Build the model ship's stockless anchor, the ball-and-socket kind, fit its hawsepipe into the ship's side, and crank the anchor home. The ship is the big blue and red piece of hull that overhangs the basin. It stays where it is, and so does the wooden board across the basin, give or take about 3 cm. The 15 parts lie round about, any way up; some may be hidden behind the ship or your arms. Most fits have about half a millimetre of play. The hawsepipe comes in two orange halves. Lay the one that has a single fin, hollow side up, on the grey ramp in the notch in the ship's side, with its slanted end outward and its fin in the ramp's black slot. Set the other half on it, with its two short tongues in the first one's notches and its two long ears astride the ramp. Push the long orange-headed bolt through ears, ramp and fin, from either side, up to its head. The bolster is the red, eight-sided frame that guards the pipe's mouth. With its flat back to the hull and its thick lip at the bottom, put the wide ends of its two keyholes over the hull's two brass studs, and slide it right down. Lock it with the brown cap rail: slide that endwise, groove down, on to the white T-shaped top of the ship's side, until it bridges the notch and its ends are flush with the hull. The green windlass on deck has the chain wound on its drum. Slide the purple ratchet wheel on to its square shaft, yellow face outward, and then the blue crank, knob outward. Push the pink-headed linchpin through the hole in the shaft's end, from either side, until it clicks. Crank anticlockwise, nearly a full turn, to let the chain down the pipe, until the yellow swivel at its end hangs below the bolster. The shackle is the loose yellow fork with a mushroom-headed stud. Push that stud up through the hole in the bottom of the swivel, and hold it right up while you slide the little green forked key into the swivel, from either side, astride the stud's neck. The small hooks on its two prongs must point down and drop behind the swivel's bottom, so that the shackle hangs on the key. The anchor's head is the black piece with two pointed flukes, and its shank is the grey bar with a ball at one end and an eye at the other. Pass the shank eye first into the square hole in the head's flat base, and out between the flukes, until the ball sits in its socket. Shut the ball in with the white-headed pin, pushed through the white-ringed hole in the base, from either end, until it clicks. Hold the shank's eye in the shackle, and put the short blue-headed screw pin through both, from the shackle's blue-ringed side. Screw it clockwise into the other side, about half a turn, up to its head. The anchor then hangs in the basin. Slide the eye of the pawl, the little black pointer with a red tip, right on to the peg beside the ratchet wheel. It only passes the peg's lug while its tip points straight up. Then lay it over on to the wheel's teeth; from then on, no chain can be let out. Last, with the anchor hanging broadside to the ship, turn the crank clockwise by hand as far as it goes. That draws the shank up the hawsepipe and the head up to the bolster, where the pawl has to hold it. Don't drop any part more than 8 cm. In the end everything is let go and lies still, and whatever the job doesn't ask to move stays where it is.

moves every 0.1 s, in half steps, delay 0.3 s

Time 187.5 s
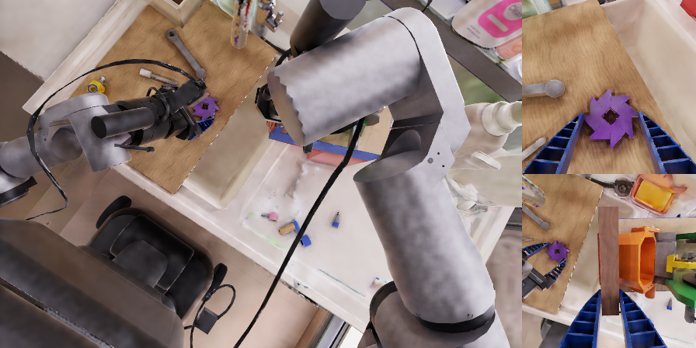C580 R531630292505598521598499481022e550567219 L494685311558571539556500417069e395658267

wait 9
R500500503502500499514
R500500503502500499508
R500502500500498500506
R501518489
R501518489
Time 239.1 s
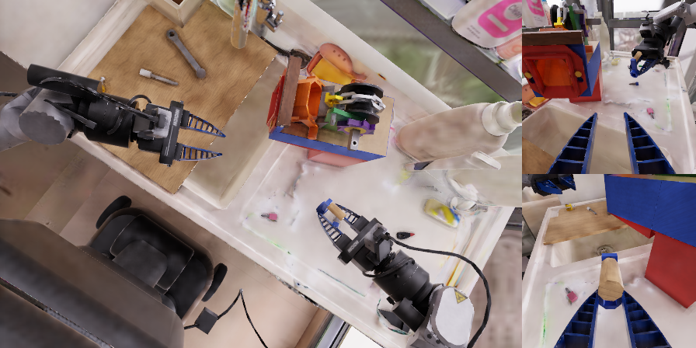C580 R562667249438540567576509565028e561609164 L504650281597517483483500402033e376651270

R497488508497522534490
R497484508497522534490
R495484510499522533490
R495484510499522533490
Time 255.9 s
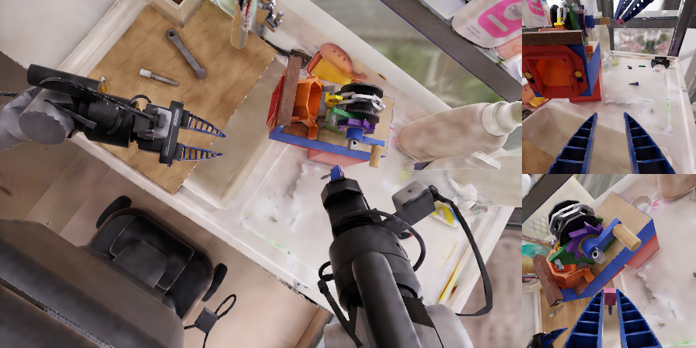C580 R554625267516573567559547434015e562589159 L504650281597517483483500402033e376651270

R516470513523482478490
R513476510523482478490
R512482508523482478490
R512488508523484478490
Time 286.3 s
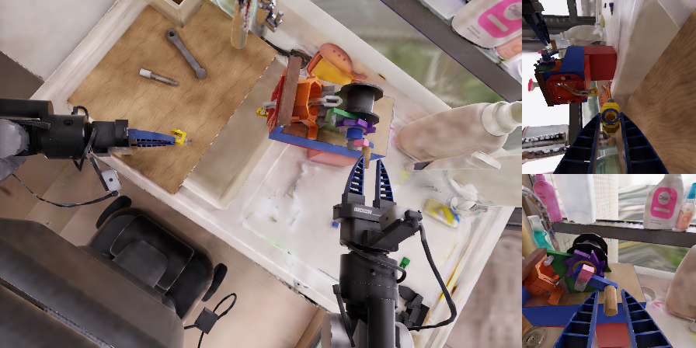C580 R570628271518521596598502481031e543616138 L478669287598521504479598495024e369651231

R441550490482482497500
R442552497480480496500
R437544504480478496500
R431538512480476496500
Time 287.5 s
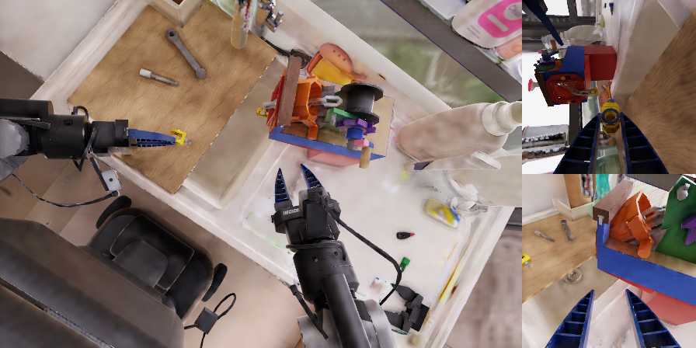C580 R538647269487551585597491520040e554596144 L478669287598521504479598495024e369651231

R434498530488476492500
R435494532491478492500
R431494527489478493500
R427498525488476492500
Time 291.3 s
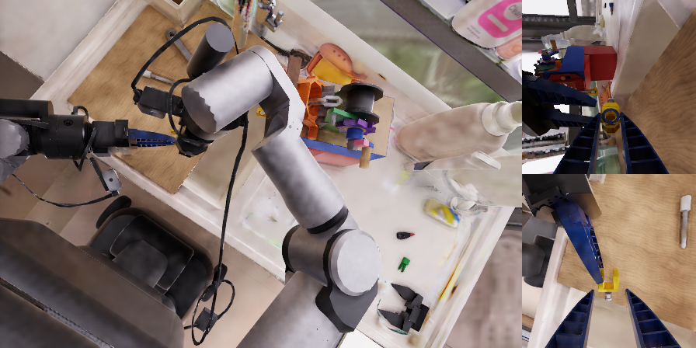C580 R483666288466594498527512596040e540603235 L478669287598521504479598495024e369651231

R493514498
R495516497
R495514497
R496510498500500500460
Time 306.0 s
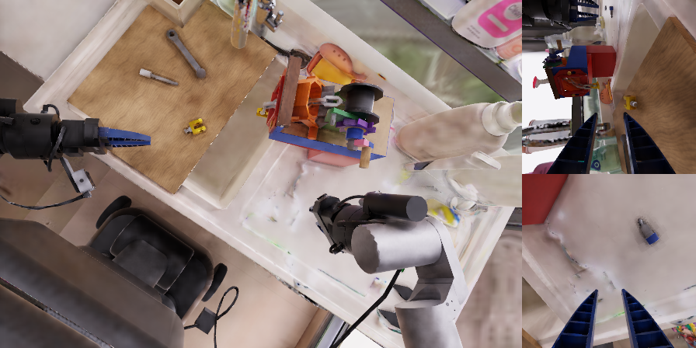C580 R560674242493599507549510413031e565583176 L466666286598521504479598494033e362645228

R554516480
R567520474499498498500
R543514482
R543514482500496497500
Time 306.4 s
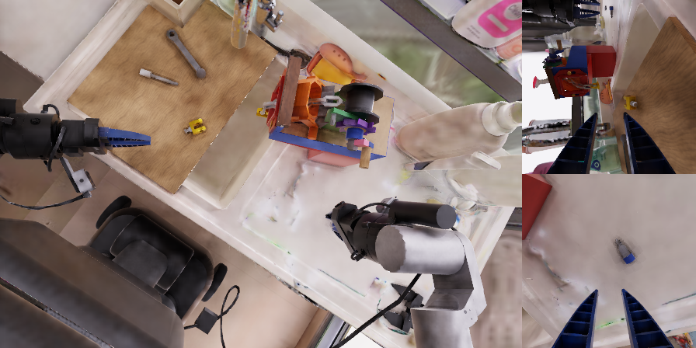C580 R571676238493600506551509414031e565584175 L466666286598521504479598494033e362645228

R553516479502492493500
R566520470502494493500
R543512479502496496500
R544510478502496493500
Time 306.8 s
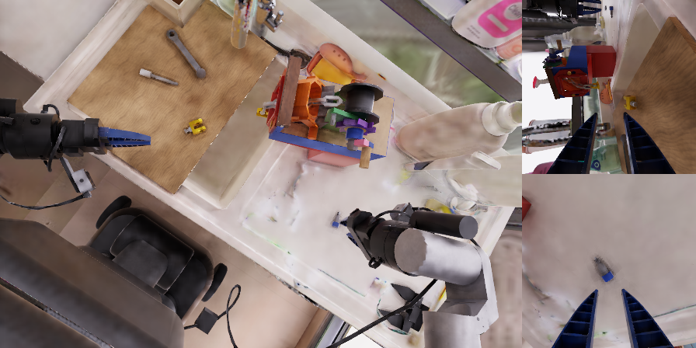C580 R582679234495600506555508417031e565585174 L466666286598521504479598494033e362645228

R556512476503488492500
R568514466502488490500e498516486
R541510478502496493500e499514490
R538510480503494495500
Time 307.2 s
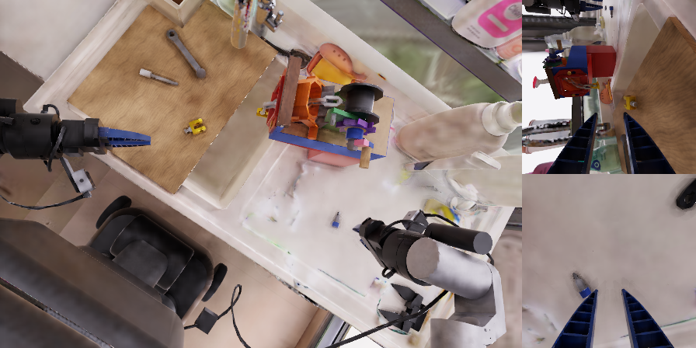C580 R592682230500600508560507420031e565586172 L466666286598521504479598494033e362645228

R554508477505484493500
R569508467505486490500
R544506481503492492500
R541506481502492493500
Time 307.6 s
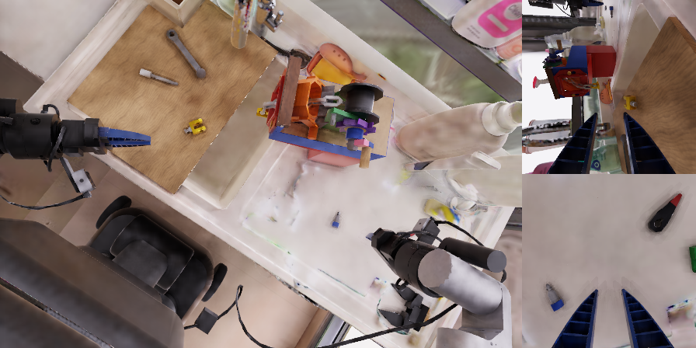C580 R602684225504599510567505426031e565588170 L466666286598521504479598494033e362645228

R556504476503484492500
R565506471505484490500
R544504481505490493500
R534504484503494495500
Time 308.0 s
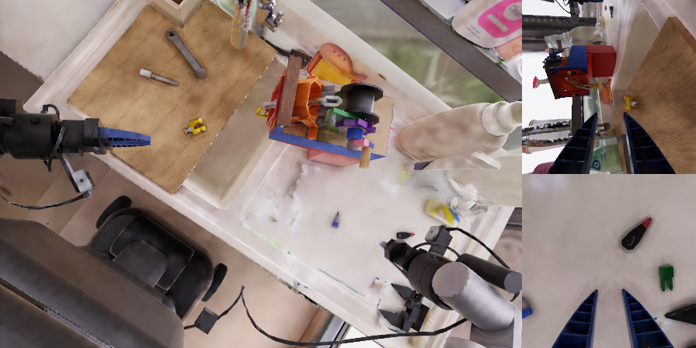C580 R611686221508599513573503432031e565589169 L466666286598521504479598494033e362645228

R534504487503492495500
R531504487502492496500
R525502489502494496500
R520500493502496496500
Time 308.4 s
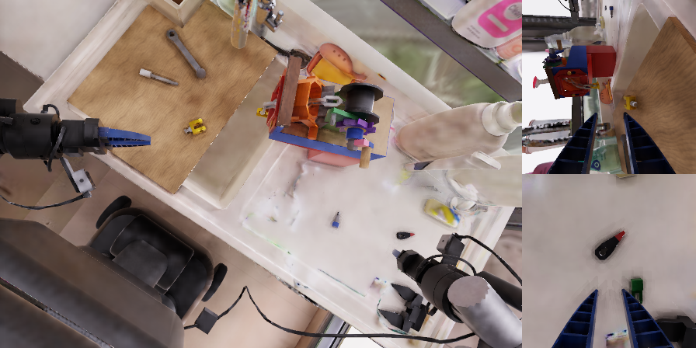C580 R622686215513598517580500440031e565592170 L466666286598521504479598494033e362645228

R516500494500496497500
R513502497502496499500
R513502497
R513500497502498499500
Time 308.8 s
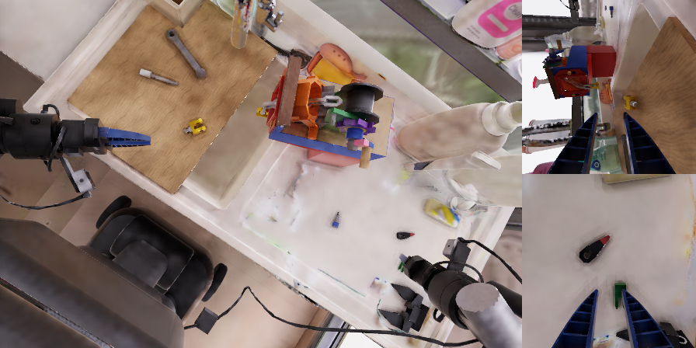C580 R627687213515597518583497444031e565594170 L466666286598521504479598494033e362645228

R513500497502496499500
R508500501
hold
R498498504
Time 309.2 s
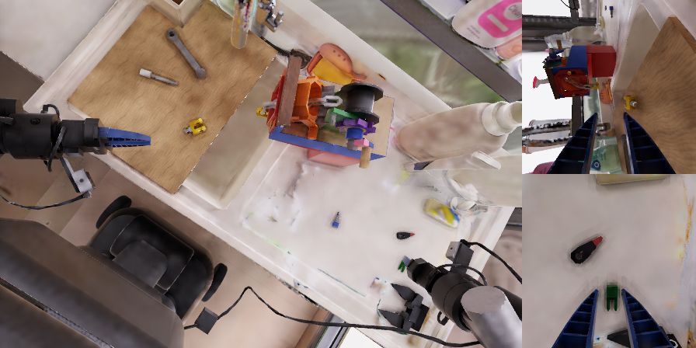C580 R630687212516597519584497446031e565595172 L466666286598521504479598494033e362645228

R498498504
hold
hold
hold
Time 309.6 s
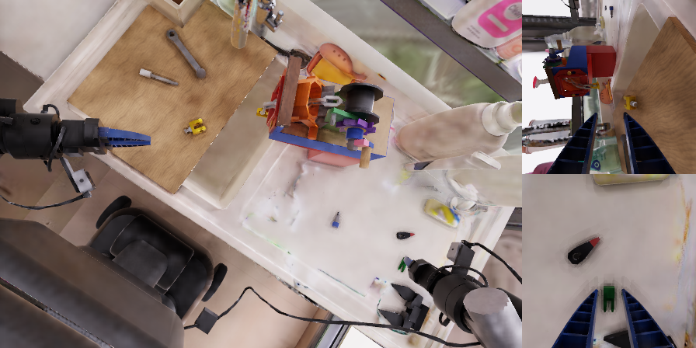C580 R631687211516597519585497447031e565596172 L466666286598521504479598494033e362645228

R500508503500502500500
R500514500
R499518498499504498500
R499516496
R497516497497502500500
R500516497
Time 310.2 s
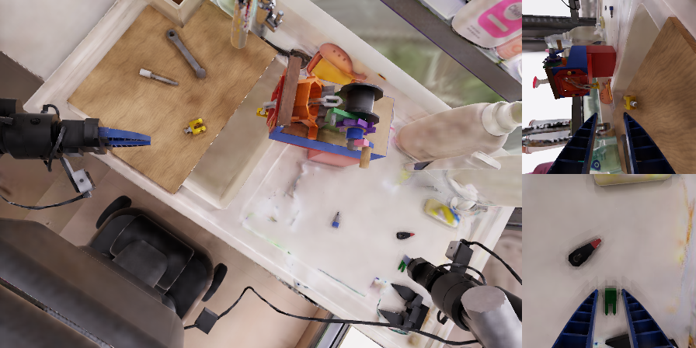C580 R631689212516597519584497445031e565597173 L466666286598521504479598494033e362645228

R499514498497502500500
R500506500499502498470
R500502500500500500470
R500500500500500500483
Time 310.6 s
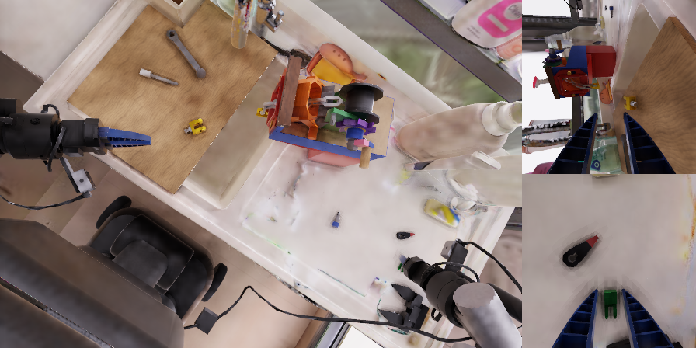C580 R631692211517597517583496444031e565598173 L466666286598521504479598494033e362645228

R502502499500500500486
R500502500500500500486
R500500500500500500486
hold
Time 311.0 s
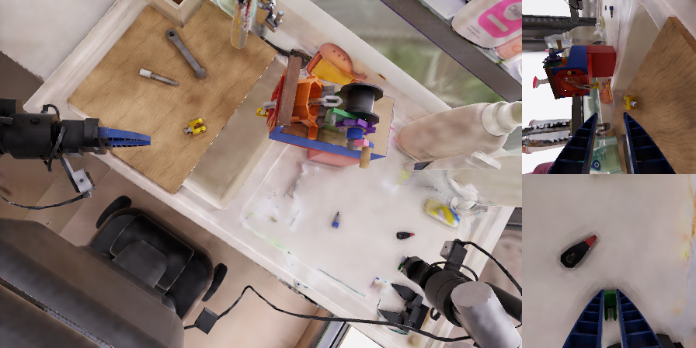C580 R631692211517597517582495443015e565598173 L466666286598521504479598494033e362645228

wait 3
R497474503501498502490 L518494484515506503484
R492450506504498502490 L537488469531512505484
R480448520513494502490 L547482463537516503491
R462462530519488507490 L547482465537516503500
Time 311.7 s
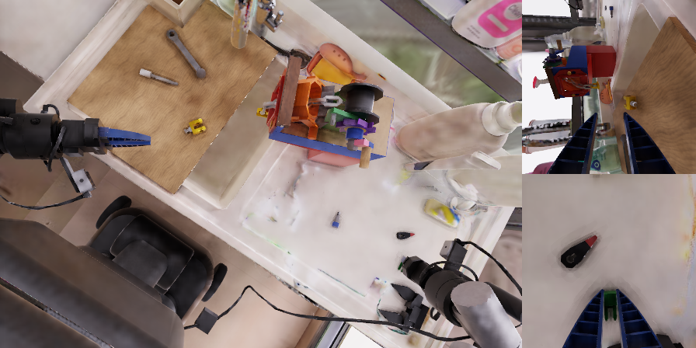C580 R630692211517597517583496444015e565597172 L466666286597522504478598497029e363645228

R451482532522484510490 L545486470537514503500
R452490533523484509490 L543486471538514502500
R449496530523482509490 L542488475537516500500
R450498527525482510490 L541488478535516501500
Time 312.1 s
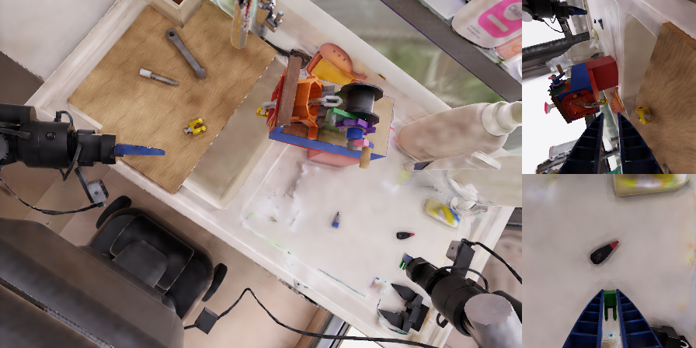C580 R626684215513596526585503448015e564592167 L474664280597525501476595520017e364646228

R447498524526482509490 L538492480535516501500
R444496521526482509490 L537492479537518500500
R441496514525480508490 L535496483538516502500
R441496511526478506490 L534496484538516502500
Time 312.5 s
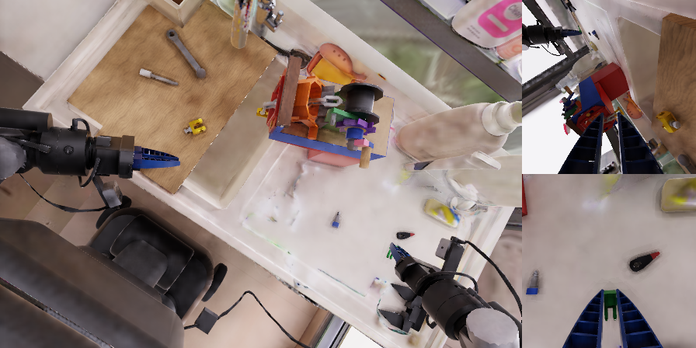C580 R615682223502590544591517462015e563591162 L482663275596527498477585547017e367649231

R439496502527478504490e475548453 L531496484535518501500
R438496498525478502490e461592442 L530496485535518501500
R434492496527480501490e450606438 L526498488538516502500
R435488492527482501490e440606446 L525498489537516500500
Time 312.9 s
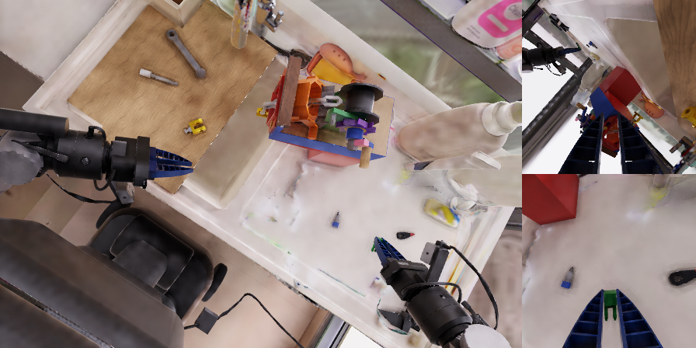C580 R602680228488578562595528484015e560594156 L489662271595530494484567573017e370653237

R438488492521488500490e448574455 L522498489537518500500
R442490502516492500490 L521500490537518500500
R438496508506494500490 L519502492537516500500
R439502512 L518502493535516501500
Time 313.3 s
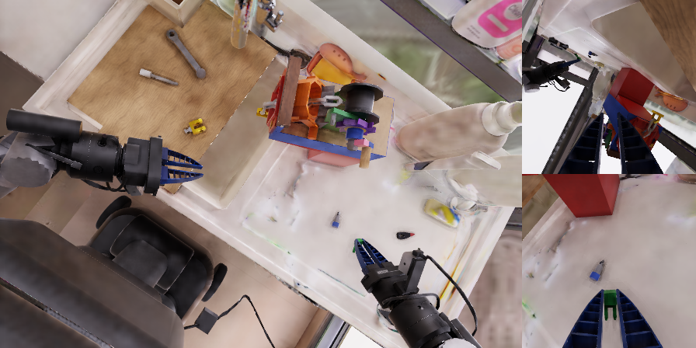C580 R589679227477568570596529503015e552610146 L495662269594532491493545589017e373655243

R440502519495502504490e471518478 L513500494537516500500
R441504524492506506490e474520482 L513500494537516500500
R448498531495508504490 L510500494534514500500
R457500526495508504490 L509498495528514499500
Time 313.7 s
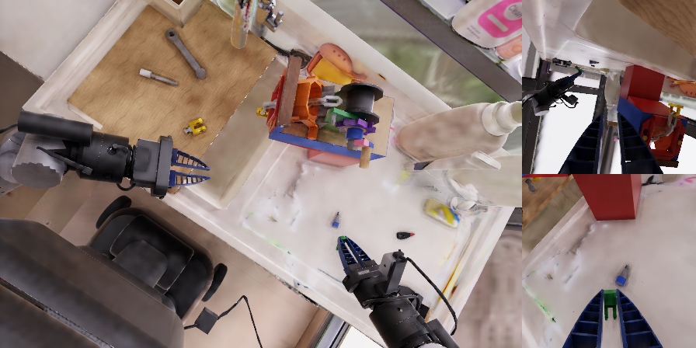C580 R577679229475566571595530506015e546614140 L498662267593535490504520598017e375656249

R463502518494506505490 L505498496523512499500
R479502510 L504500499513506500500e505502503
R484502509496502501490 L503500500511504501500e506504498
R485502510497504503490 L503500500513504500500
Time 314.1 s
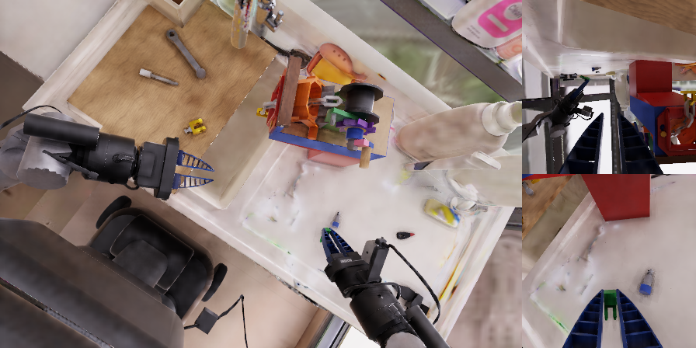C580 R568679235477568570594533499015e543615137 L500662266592538489513498599017e376655254

R482500510497502503490 L502498499512504498500
R485502507497504503490 L503498497509504498500
R488502508 L502498499508504501500
R488502508498502501490 L502500499508504501500
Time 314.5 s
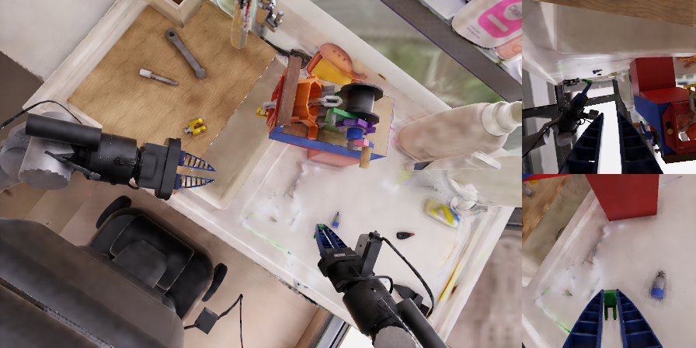C580 R564679237478569569594535495015e543614137 L501663266592539489517489598017e377656254

R490502506498504501490 L502500499508504501500
R488500508498502501490 L502500499507504499500
R491502502 L500498500507504499500
hold
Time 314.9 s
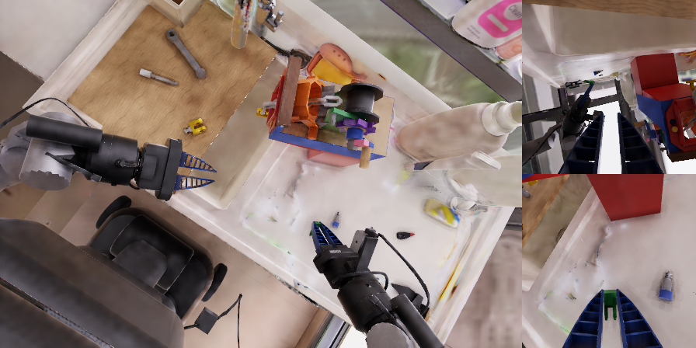C580 R562679238479570568593536493015e544613137 L501663266591539489519484597017e377656256

hold
hold
hold
hold
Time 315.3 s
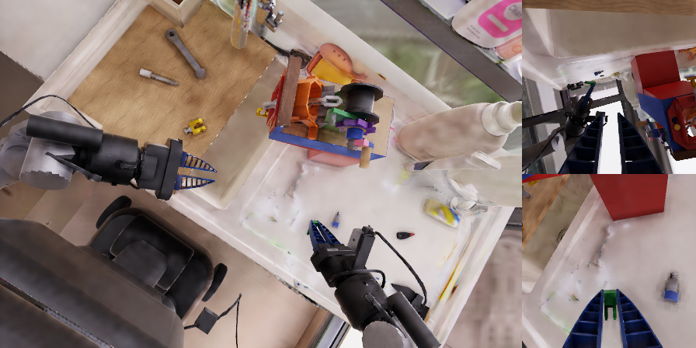C580 R561680239478570568593536492015e544613137 L501662266591539488521481596017e377655257

hold
R480500517495508504490 L503500497514506498500
R459498529490514506490 L506502495530512498500
R443494535491512508490 L506502495536516499500
R445494537492514506490 L506500495534516497500
R443494535492514506490 L506502495536516496500
R440492535492514506490 L508504494537516497500
R443492535492514506490 L508506494536514499500
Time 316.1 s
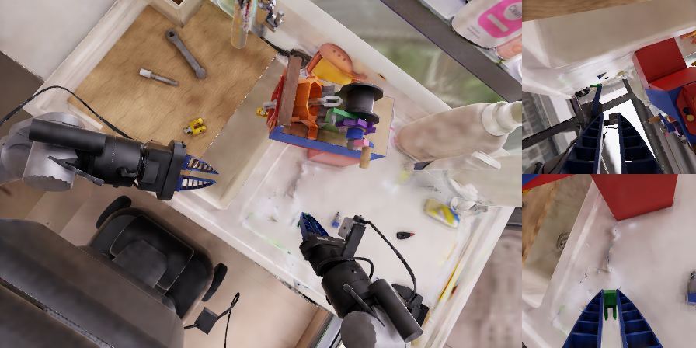C580 R554679244483574565589540479015e546610138 L502663265591540488529461587017e377654260

R443490535492514506490 L509504492534514497500e508500509
R464492523497506503490 L512504490536516496500
R483494511 L514506488536516496500
L517510489534516497500
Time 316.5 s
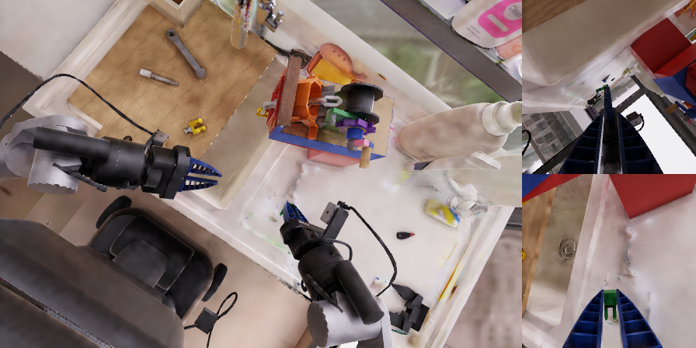C580 R543679251488577562584542465015e550610142 L503663264590541489536439570017e378653265

L518512487534516497500
L521512487536516496500
L524512485536516496500
L527514482536516496500e527510501
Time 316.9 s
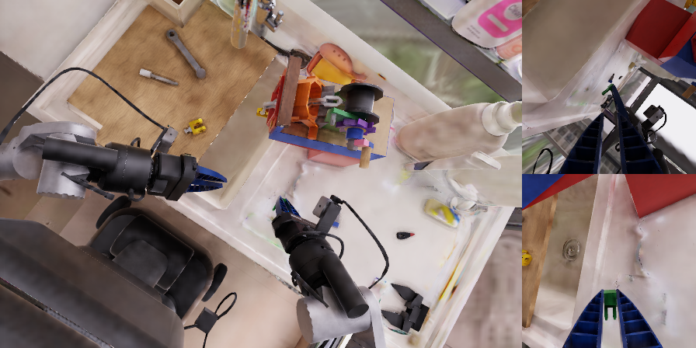C580 R540678253488577562583542464015e550612145 L506665262590541489541422547017e380653267

L531514481535516494500e530512498
L534516479533516496500
L537518479533516496500
L540518476535516494500
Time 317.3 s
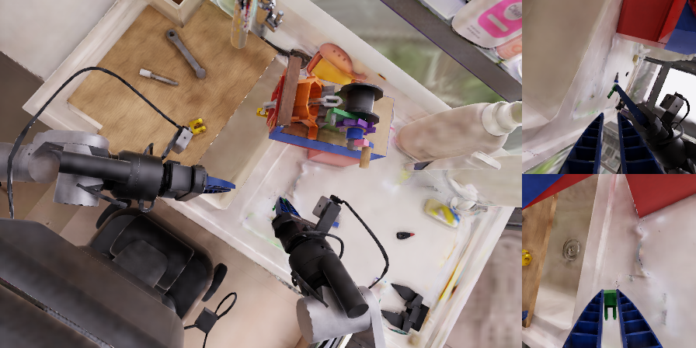C580 R540678253488577562583542464015e550612145 L511667259591541490542412519017e384654270

L543520476535516494500
L540518476532516494500
L536514480527514495500
L528512484521510497500
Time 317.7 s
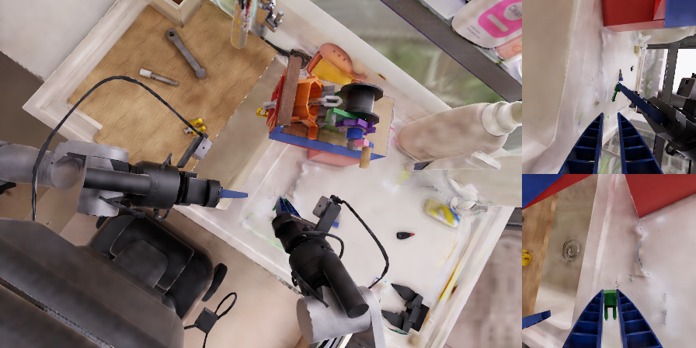C580 R540678253488577562583542464015e550612145 L519671255591541490540409491017e391656271

L518506490512506498500
L513506491509504498500
L515506493509504498500e513506491
L515506490509506498500
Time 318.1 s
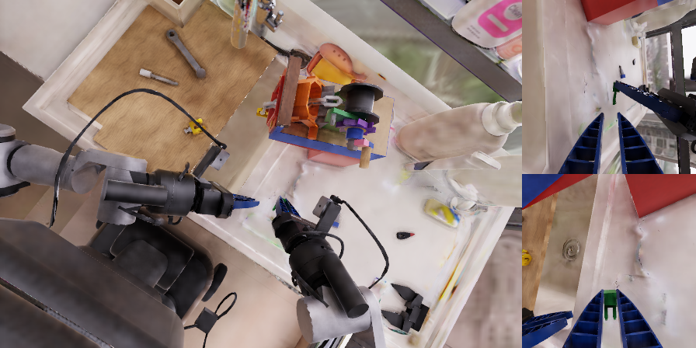C580 R540678253488577562583542464015e550612145 L525674251591540489536411472017e398657272

L512506492509504498500
L512506492509504498500
L512504492507504499500
L512504495507504499500
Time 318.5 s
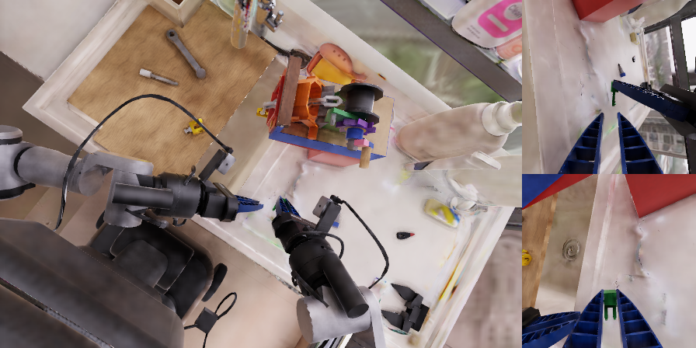C580 R540678253488577562583542464015e550612145 L527675250591539489533413464017e400657272

L510504494507502499500
L506502498
hold
hold
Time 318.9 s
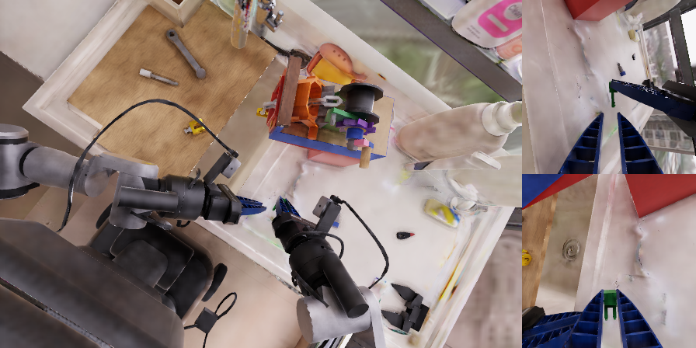C580 R540678253488577562583542464015e550612145 L529676248591539488532414459017e402657272

hold
L514504504496500501500
L526506506493502501500
L525500508
L520500504
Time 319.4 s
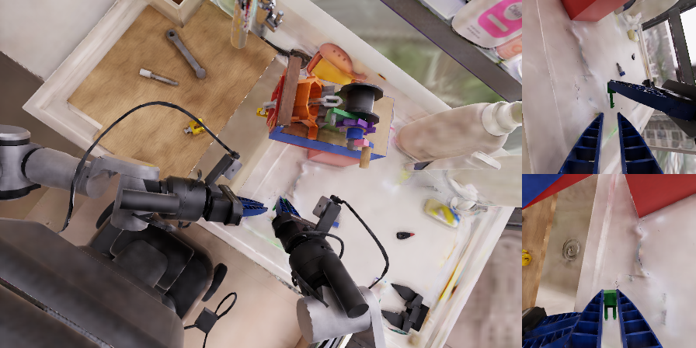C580 R540678253488577562583542464015e550612145 L530677248591539488531415458017e403657272

L518502500
L520504499
L512502498
L510500497
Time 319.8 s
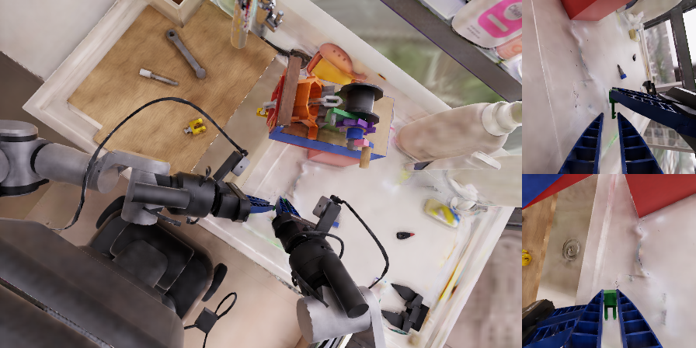C580 R540678253488577562583542464015e550612145 L534678249591539487531414460017e407656273

L512502495
L513502497
L513504497
L510502497
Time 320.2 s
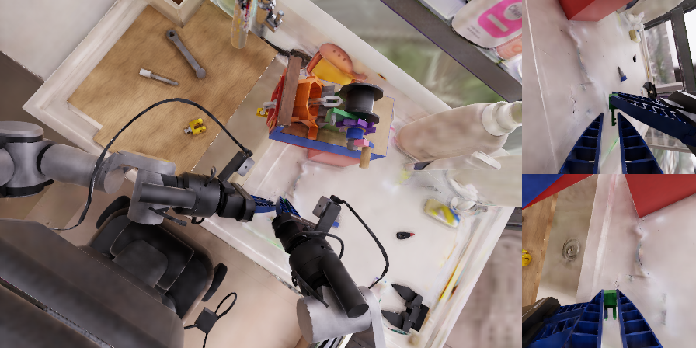C580 R540678253488577562583542464015e550612145 L537678249591539487531414460017e409657273

L506500498499500498494
L502498499500500500494
L502498499500500500492
L502496499500500500494
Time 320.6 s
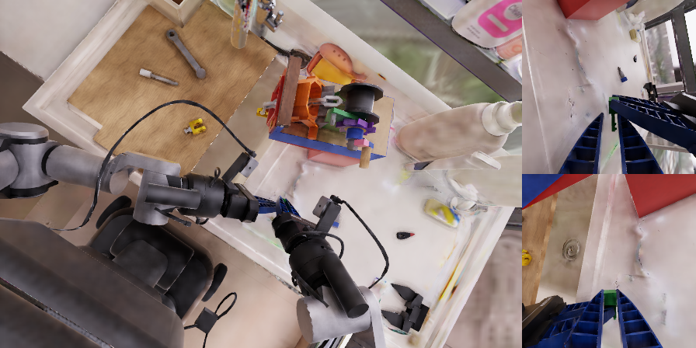C580 R540678253488577562583542464015e550612145 L539679249591539487531414460016e411657272

L500498500500500500495
hold
hold
hold
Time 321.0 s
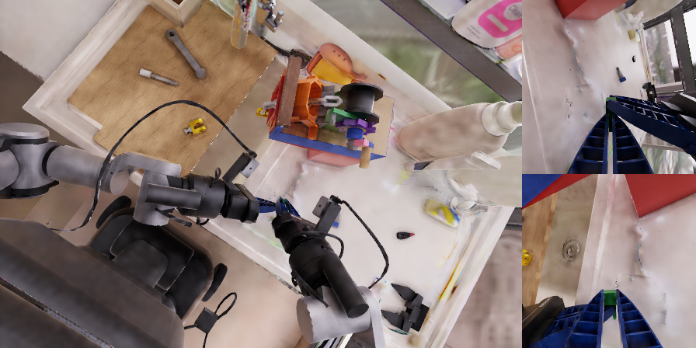C580 R540678253488577562583542464015e550612145 L539679248591539486531414460004e411657272

L500502500500500500504
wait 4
R500500500500500500514
R500500500500500500513
R500500500500500500510
hold
hold
hold
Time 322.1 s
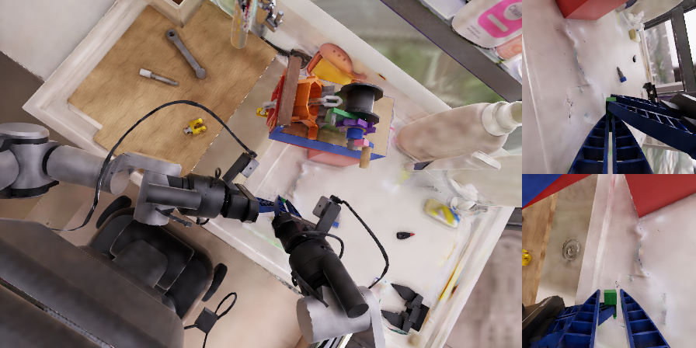C580 R540678253488577562583542464026e550612144 L539679249591539486531414460003e411657272

hold
R502482487
R505466472
R509466464504492502500 L500498500535514494500
R507476462505484503500 L500498500567528490500
R514492473503492503500 L502496499549522493500
R512496477504490502500 L502498499552524493500
